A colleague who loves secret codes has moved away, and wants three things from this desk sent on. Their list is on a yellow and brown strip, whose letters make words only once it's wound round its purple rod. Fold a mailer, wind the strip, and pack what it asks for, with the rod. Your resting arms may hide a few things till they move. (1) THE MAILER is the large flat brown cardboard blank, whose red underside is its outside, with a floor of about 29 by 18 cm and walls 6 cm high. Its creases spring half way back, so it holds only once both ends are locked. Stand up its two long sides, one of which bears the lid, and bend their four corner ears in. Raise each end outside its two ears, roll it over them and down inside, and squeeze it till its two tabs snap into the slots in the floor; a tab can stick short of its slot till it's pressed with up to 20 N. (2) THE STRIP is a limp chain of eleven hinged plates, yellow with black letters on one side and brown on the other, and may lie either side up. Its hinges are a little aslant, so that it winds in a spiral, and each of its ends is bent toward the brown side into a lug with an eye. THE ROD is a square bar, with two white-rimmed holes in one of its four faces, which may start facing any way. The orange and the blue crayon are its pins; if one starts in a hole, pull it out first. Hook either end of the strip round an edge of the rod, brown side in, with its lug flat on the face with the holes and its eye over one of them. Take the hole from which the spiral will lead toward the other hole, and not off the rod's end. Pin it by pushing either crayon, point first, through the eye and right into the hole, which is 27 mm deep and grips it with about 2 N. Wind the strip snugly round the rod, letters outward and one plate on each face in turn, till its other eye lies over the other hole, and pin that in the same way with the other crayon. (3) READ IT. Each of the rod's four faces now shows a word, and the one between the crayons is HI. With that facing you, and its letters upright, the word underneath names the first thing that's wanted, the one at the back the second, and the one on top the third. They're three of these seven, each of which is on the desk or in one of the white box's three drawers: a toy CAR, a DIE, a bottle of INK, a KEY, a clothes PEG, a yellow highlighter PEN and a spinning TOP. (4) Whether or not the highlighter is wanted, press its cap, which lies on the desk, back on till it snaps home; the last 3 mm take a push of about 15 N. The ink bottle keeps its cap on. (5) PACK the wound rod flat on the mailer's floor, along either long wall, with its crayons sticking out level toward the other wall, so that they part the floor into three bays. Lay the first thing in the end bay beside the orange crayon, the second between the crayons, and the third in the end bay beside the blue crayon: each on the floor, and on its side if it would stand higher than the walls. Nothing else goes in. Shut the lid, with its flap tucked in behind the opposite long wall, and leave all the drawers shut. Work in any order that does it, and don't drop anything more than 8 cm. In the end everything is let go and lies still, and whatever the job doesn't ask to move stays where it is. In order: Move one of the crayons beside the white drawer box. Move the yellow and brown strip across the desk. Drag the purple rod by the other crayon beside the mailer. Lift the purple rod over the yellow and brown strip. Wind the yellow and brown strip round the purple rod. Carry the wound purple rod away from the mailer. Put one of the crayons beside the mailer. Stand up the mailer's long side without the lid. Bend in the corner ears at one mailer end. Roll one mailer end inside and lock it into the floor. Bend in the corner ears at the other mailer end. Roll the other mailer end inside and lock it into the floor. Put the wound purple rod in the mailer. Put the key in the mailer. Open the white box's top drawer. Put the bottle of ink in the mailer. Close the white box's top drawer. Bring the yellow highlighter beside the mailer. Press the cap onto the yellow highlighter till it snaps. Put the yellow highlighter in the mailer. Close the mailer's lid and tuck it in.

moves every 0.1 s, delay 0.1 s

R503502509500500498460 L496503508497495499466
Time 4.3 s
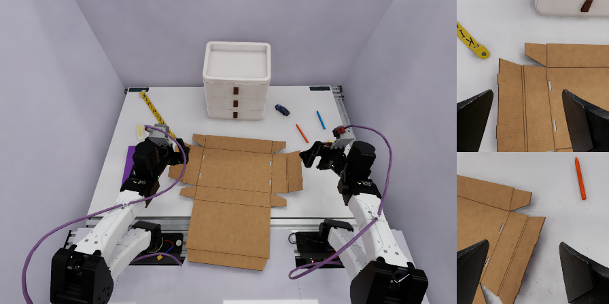C559 R573676356467539586593528523082 L449675362522535591597484483082

R506505519500500497460 L491505516494490499466
R512509540499499492465 L482510535488479498475
R519507560502498488491 L474507551486470497500
R523500577506496484495 L468505563487462498500
R525493585510495482500 L464508564487458499500
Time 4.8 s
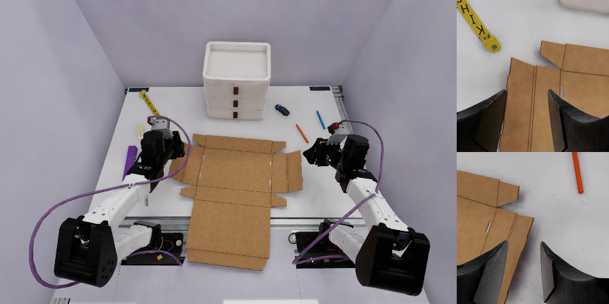C559 R576686364468550580594528520037 L445682372506549587599484502049

R525491585513493481500 L462515560489456502500
R525497583512493481500 L461519556490456504500
R519512563510492483500 L468528538493461507500
R513522544509492484500 L474533522495466508500
R508518525508493488500 L482527506498474508500
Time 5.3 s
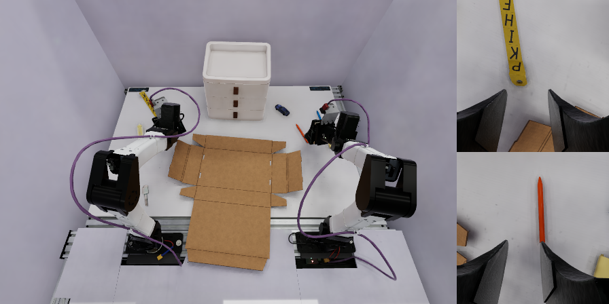C559 R583695389471555578595512527037 L435692394466561571588493548049

R505508519509494490500 L487517502500480506500
R503496515509496493500 L489501503503486504500
R502491513508497495500 L492492505504490502500
R501492510506498496500 L494490505504493502500
R500494508505499497500 L495491504503495501500
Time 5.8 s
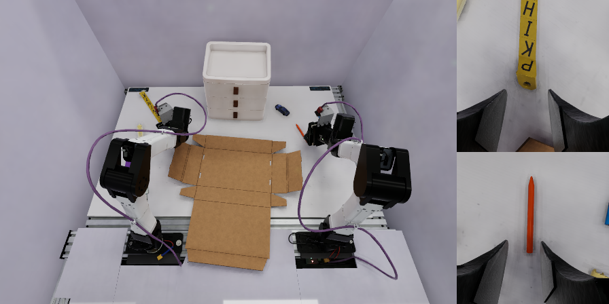C559 R585700393471555579595504532037 L433700394451561563579500561049

R500494508504499497500 L495493504502496501500
R500495507504499498500 L496494504502496501500
R499496506503499498500 L497495503502497501500
R499496505 L497497502
R499497503
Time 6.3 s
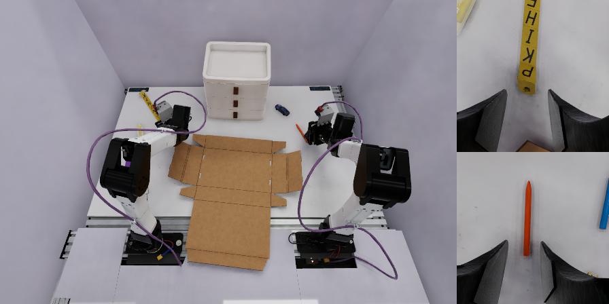C559 R585699394472553580594501533037 L432698395449559562577499564049

R500497503
R500498502
R500498502
R500497502
R500497502
R500497502
R500498501
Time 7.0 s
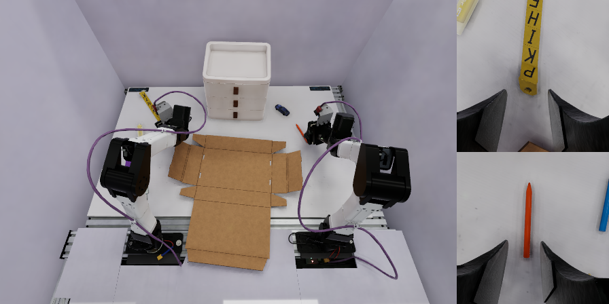C559 R585699394472553580594500533037 L432698395448559562576500564049

hold
hold
hold
R499505503500500501491 L499505502
R498509507500500501491 L497510504
R497515512500500501494 L494518507
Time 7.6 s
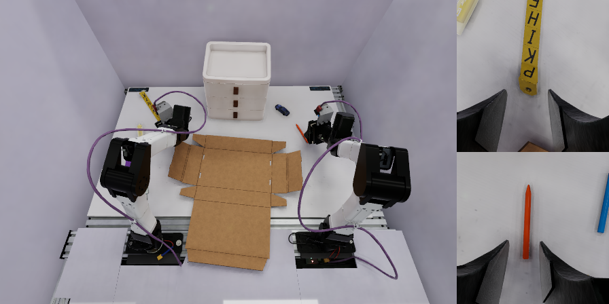C559 R585699395471552580594500534029 L432699395448559562576500564048

R496517515 L492521509
R496513515 L492519509
R497510514 L495516509
R498506513 L497514507
R498504512 L498514506
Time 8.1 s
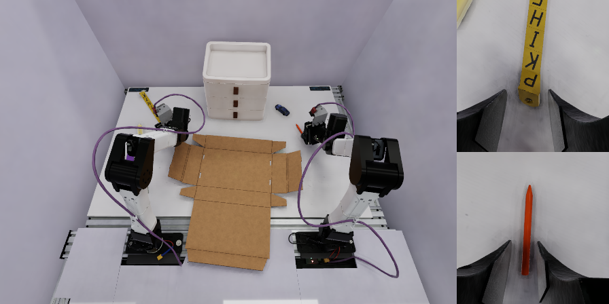C559 R583706399471554579594500535028 L429705398446559561575500566048

R499503510 L498513504
R498502508 L498512503
R499502508 L498512503
R499502506 L499510501
R500503504 L499509500
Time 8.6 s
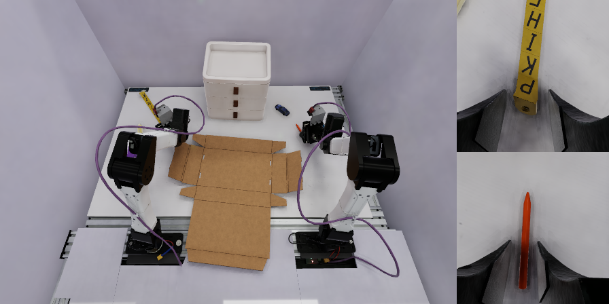C559 R583708402471553580594499535028 L428708400447558561575499566048

R500502502 L500507499
R500502502 L500506498
R500503501 L500506498
R499503501 L500506498
R499504500 L500506497
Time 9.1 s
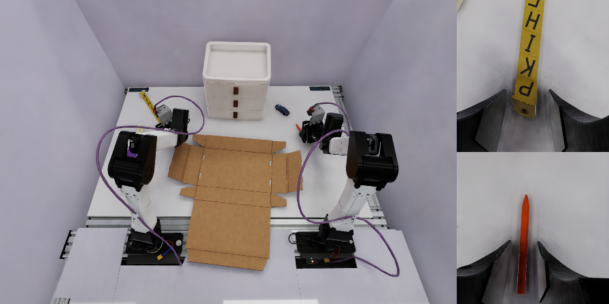C559 R583709403471552580594499535028 L428708400447558562576499566048

R499503499 L499506497
R500504499499501501472 L500504498
R500503498499501501472 L501502498
R500504498499501501482 L501501499
R499504498498501501494 L501501499
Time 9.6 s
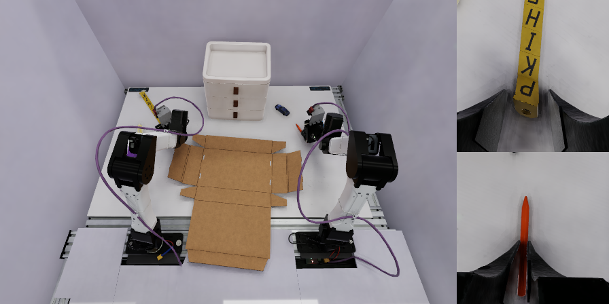C559 R583709403471551581594499534007 L428709400448559562577499564048

R499503498499500501494
R500503498499500501494
R500503497
R500503497
R500503497
R500503497
R500503497
R500503497
R500503497
R500503498
R499503498
R499503498
R499503497
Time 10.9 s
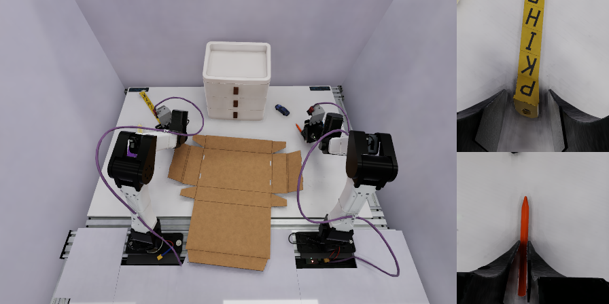C559 R583709403471551581594499534007 L428709400448559562577499564048

R499503497
R499503497
R499503497
R499503497
R499503498
R499503498
R500503498
R500503498
R500503498
R499503498
R500503498
R500503498
R500503498
R500503498
R500503498 L500500500500499500495
R500503498 L500500500500499500495
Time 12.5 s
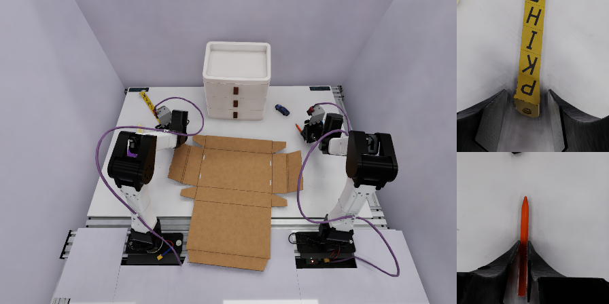C559 R582709403471551581594499534007 L428710399448559562577500564047

R500503498 L500499500500499500493
R500503498 L499499501500499500493
R500502498 L499499501500499500493
R500502498 L499499501500499500493
R500502498 L500499501501499500493
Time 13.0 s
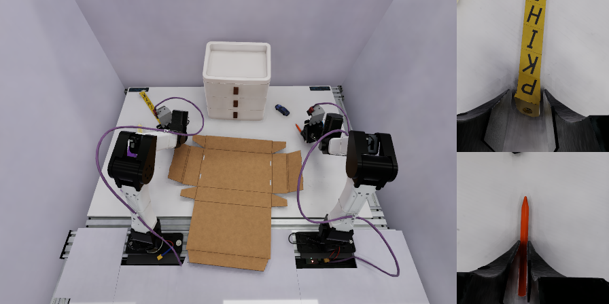C559 R582709403471551581594499534007 L428710399448559561576500565037

R500502499 L500499501501499500493
R500502498 L499499501501500500493
R500502498 L499499501501500500493
R500502499 L499499501500500500493
R500502498 L500499501500500500493
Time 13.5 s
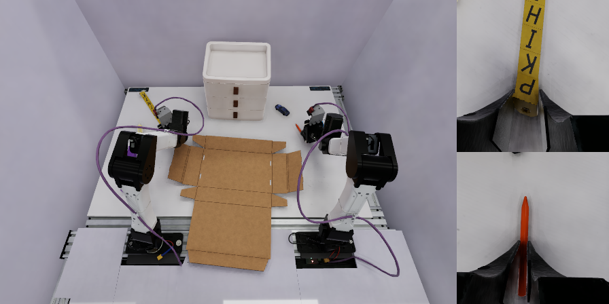C559 R582709403471551581594499534007 L428710399448559561576500565027

R500502499 L500499501500500500495
R500502499 L500499501500500500495
R500502499 L500499501501500500506
R500502499
R500502499
R500502499
R500502499
R501502499
R501502499
R500502499
R500502499
R500496499 L500493500
R500490499 L500486500
R500475499 L500471500503500501500
R500461499 L500456500505500502500
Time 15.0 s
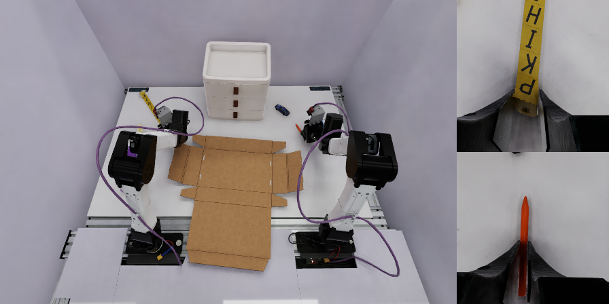C559 R582709403471551581594500534007 L428710399448559561576500565027

R500447501 L500441500506500502500
R501434507503501499494 L499430501508500503500
R502436515508500498494 L499443500506500502500
R503438522513500498494 L499464497503500502500
R504446524516501497494 L499484495
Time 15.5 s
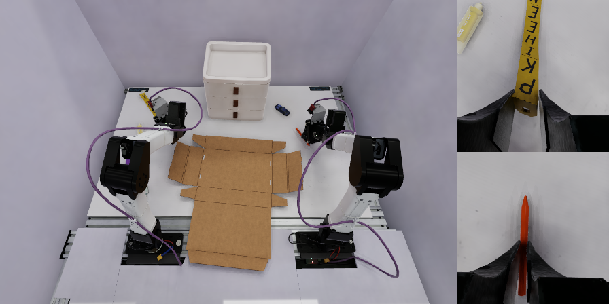C559 R581705397469562572594507534007 L428694401447554565575495566027

R504451525517500497494 L498492494497501502500
R504449528518500497494 L499491495
R505448529519501497494 L499490496
R504449528519500497494 L499489498
R504458523516500497494 L500488500
